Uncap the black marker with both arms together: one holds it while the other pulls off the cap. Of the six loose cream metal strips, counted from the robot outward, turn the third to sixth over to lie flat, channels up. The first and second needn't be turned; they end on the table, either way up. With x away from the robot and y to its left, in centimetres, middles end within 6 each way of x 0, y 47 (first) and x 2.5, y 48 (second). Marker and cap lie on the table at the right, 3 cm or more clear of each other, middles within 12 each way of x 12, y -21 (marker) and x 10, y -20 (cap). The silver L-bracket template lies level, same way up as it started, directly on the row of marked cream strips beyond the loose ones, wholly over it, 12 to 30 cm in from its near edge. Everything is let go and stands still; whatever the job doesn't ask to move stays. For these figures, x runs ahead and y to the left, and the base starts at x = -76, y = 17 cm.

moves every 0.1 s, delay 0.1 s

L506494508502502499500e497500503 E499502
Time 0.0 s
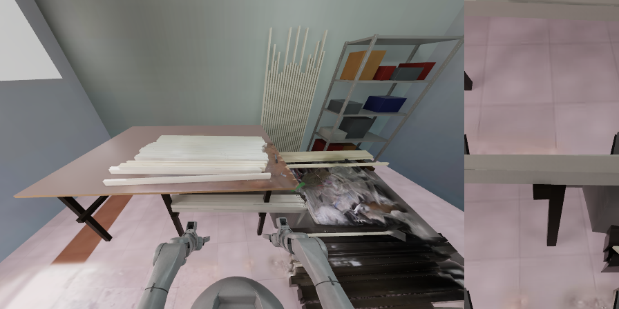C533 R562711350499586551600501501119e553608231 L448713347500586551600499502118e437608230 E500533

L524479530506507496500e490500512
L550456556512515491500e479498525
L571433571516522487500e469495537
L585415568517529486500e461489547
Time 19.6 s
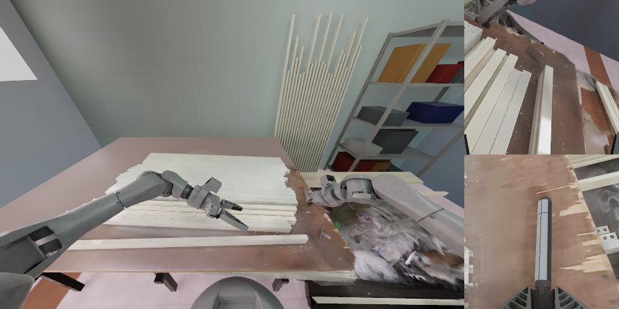C533 R610660370504586551597508479016e620586249 L513635328587547487509459409118e391568274 E500533

R499488495499498500490
R501487496499497499490
R502485497e510486499
R500489497e509487498
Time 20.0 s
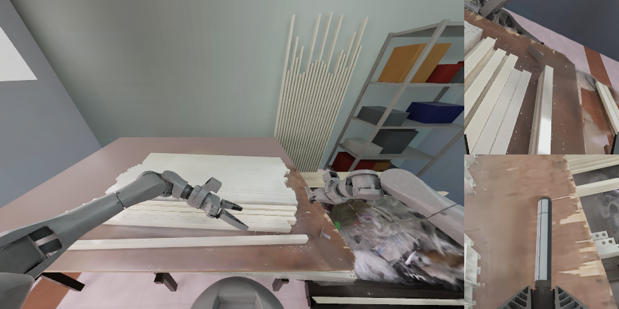C533 R609654368502586550598508482016e623581248 L513635328587547487509459409118e391568274 E500533

R501492494500494499490
R501493489500488499490
R501496484500486498490
R500501481499485498490
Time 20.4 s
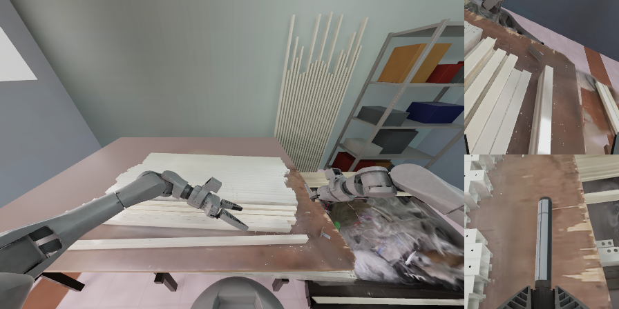C533 R609649366495585552600507498016e627576246 L513635328587547487509459409118e391568274 E500533

R499505478498484498490e505492487
R500505481498488499490e503495489
R498504482499488499490 L500499500500500500460
R499502482499485499490 L500499500500500500460
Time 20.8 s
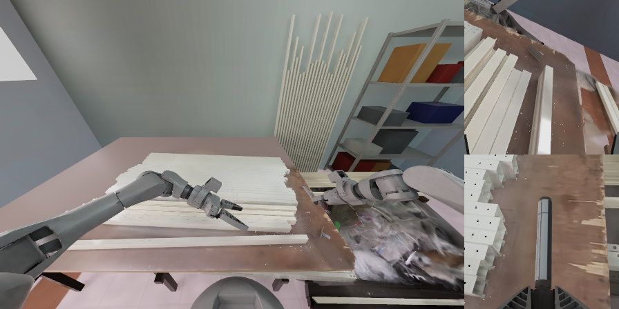C533 R609648362487585551599506515016e629573242 L513635328587547487509459409099e391568274 E500533

R499505482499487499490 L500500500500500500460
R501504483499488498490 L500500500500500500467
R499503482499486499490 L500500500500500500476
R498503484499488499490 L500500500500500500495
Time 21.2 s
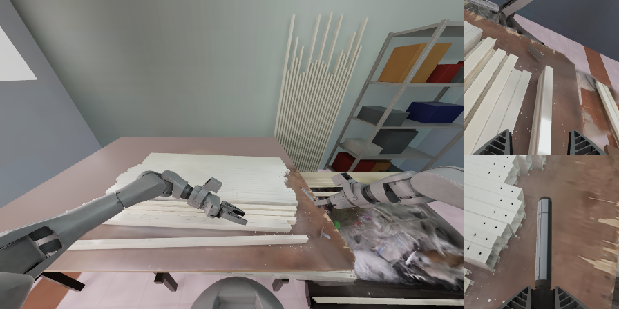C533 R608648356478585547594505535016e630569237 L513635328587547487509459409040e391568274 E500533

R500504483499488499490e500500491
R500502483500485499490e500500490
R498500487500488500490
R500502485500488499490
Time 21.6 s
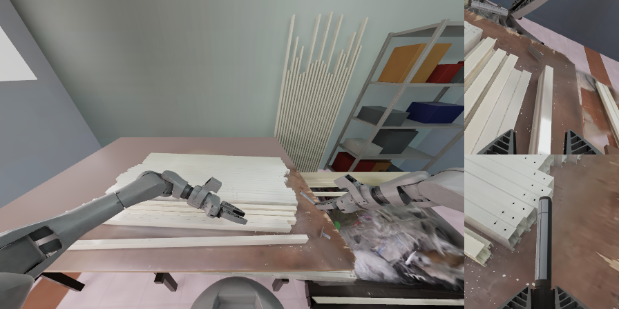C533 R608647350470585542585504553016e631566234 L513635328587547487509459409040e391568274 E500533

R502501485500486498490
R501503485499488499490
R501501487500489499490e499504497
R501500489500489499490e498507497
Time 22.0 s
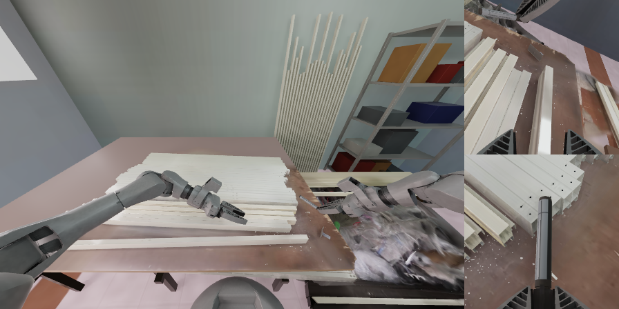C533 R608648344464586536574503568016e631565232 L513635328587547487509459409040e391568274 E500533

R499498492500490500490
R501497494501492499490
R502499493501492499490
R502501492500492499490
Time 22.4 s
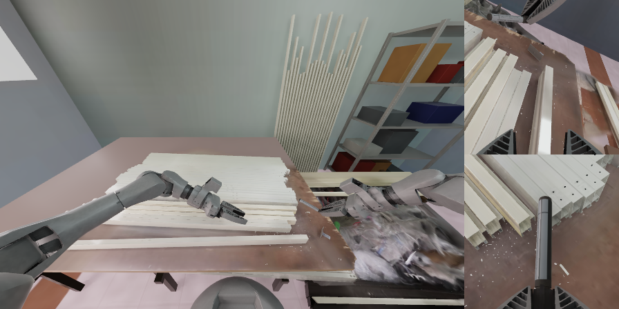C533 R607647342460586532565502576016e631566232 L513635328587547487509459409040e391568274 E500533

R502501493500493499490
R502501493500494499490e498505500
R502501493500495499490e498506499
R501498497501495500490
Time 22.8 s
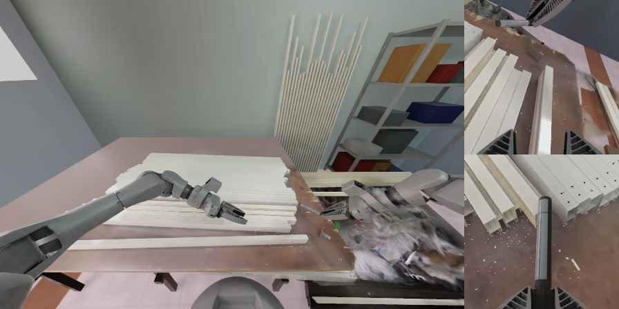C533 R607647339458586528558502582016e631566232 L513635328587547487509459409040e391568274 E500533

R501499498501496500490
R502500497500497499490
R502500496500496499490
R502500496500496499490
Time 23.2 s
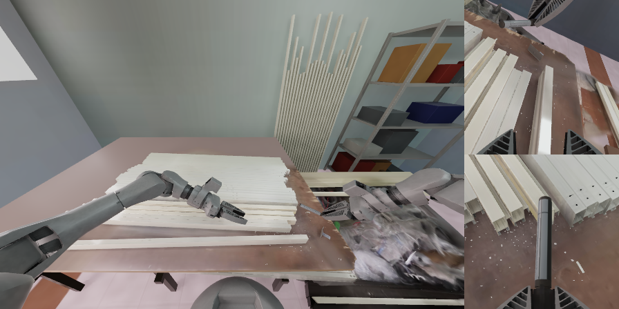C533 R607646338456586527554501584016e631566232 L513635328587547487509459409040e391568274 E500533

R502501496500497499490
R502501496500497499490
R502501496
R502501497500497499490
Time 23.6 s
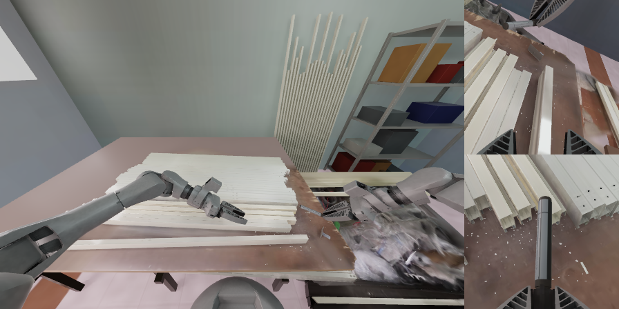C533 R607646337456586525551500586016e631566232 L513635328587547487509459409040e391568274 E500533

R501501496500497500490
R502501496499497499490
R502501497499497499490
R502501497500497499490
